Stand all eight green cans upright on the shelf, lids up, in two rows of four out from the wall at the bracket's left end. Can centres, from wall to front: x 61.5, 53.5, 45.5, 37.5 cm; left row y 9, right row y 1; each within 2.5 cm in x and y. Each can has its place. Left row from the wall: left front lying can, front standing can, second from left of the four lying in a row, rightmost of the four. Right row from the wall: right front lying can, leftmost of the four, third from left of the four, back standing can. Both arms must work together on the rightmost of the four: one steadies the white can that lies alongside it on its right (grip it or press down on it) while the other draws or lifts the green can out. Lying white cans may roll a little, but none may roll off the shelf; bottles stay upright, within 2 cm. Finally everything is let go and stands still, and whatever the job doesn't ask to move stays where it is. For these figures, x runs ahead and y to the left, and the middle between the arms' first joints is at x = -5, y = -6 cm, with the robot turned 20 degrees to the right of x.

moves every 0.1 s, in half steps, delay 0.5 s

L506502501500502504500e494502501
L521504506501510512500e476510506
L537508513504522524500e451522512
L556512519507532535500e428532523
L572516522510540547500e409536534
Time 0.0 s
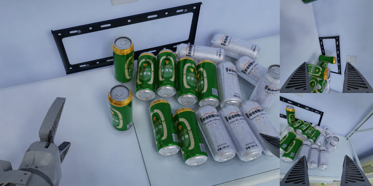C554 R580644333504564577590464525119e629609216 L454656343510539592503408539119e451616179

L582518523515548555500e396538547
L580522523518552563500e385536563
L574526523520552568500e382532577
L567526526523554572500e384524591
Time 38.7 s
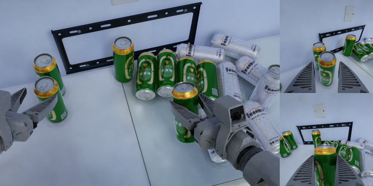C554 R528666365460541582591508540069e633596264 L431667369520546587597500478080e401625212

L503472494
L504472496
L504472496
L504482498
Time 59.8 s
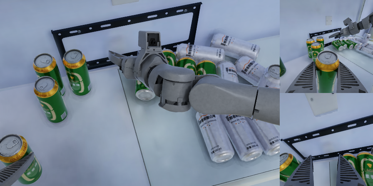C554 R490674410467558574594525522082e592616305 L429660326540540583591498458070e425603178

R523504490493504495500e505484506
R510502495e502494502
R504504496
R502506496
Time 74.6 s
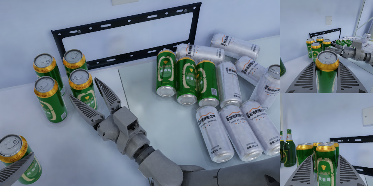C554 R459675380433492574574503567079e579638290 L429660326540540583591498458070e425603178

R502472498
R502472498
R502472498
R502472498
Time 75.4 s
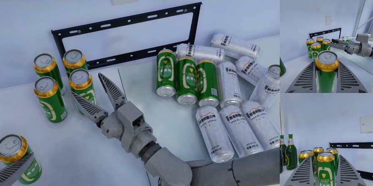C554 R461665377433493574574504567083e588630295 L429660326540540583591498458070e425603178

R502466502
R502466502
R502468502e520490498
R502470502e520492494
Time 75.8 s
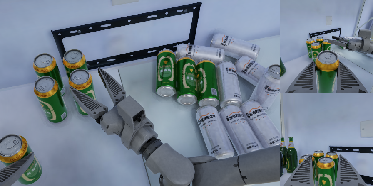C554 R462660376433494574574504567083e591628296 L429660326540540583591498458070e425603178

R504476496
R501474494
R502466502
R502478504
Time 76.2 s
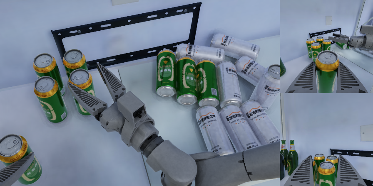C554 R462653377433493574574503567083e594625297 L429660326540540583591498458070e425603178

R503492506e508500495
R502498504e505504493
R500506496
R498504496
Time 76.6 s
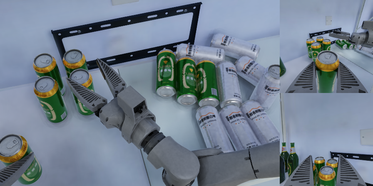C554 R462648375433494574574503568083e596623297 L429660326540540583591498458070e425603178

R498502498
hold
hold
hold
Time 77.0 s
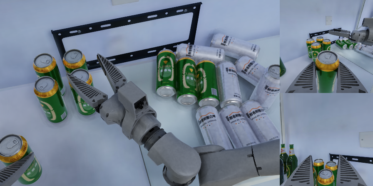C554 R463646376433494574574503567083e597623297 L429660326540540583591498458070e425603178

hold
R503504508500500498500e502498502
R514514527495506494500e502494504
R531528559491512491500e501490508
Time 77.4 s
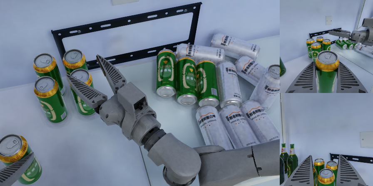C554 R463647376433494574574502568083e597623297 L429660326540540583591498458070e425603178

R548536584489518487500e501484512
R565544603486524483500e501480516
R582552613480528482500e502474518
R597556618476530482500e502470520
R609556613474530482500e502468522
R613554600470530483500e504464522
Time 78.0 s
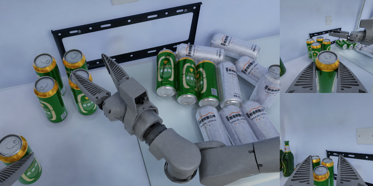C554 R468652385438502578578502562083e598621298 L429660326540540583591498458070e425603178

R614550586467530485500e502462522
R608546567465528487500e502462522
R601540547465524491500e504460520
R589530528463522495500e504460520
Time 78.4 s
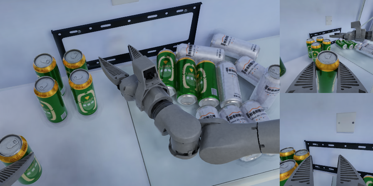C554 R486665407456523587589501545083e598617301 L429660326540540583591498458070e425603178

R572520514464520501500e504460518
R552510499466516503500e503462516
R537500489468512505500e503464514
R522492482470510507500e503466512
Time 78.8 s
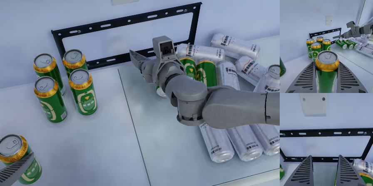C554 R507677419476549584596502527083e598610305 L429660326540540583591498458070e425603178

R512488481475506508500e503470510
R505484484481504508500e503476508
R501484488487504507500e503482506
R499486494492502505500e500488504
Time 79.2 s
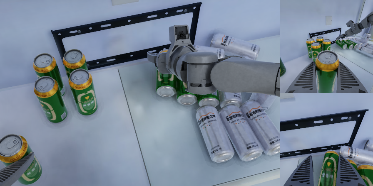C554 R518682418483569570599510514083e598603308 L429660326540540583591498458070e425603178

R502490500e500492502
R502494502
R500496502
R500496502
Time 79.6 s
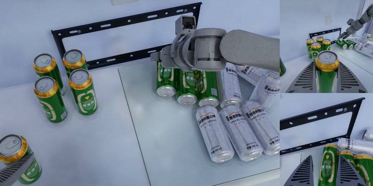C554 R518681414481578560598517509083e599599310 L429660326540540583591498458070e425603178

R500496502
hold
hold
hold
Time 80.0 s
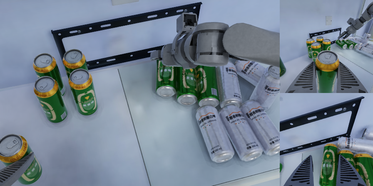C554 R519680414481578559598518508083e599598310 L429660326540540583591498458070e425603178

hold
R498512500496500498500
R494520503492498499500
R492524505490498499500
R493524507488498499500
R493524507488496497500
R493522507490496497500
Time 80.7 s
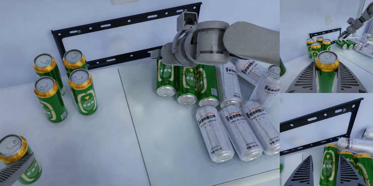C554 R519680414481579558598518508083e598598311 L429660326540540583591498458070e425603178

R490522505490498499500
R490524505488498499500
R492526505488498499500
R492524505490498499500
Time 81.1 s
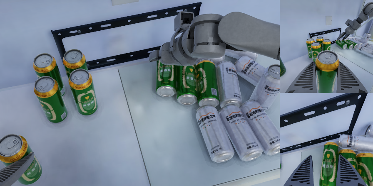C554 R518685415481584551598518508083e592598313 L429660326540540583591498458070e425603178

R490524503490496499500
R488528501488496499500
R488528497492498499500
R490526497
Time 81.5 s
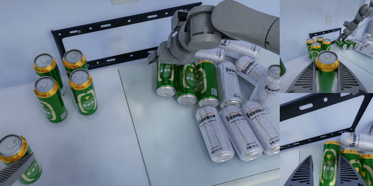C554 R516690416481588544598518508083e583598316 L429660326540540583591498458070e425603178

R491528493
R495526494
R495522494
R497520494
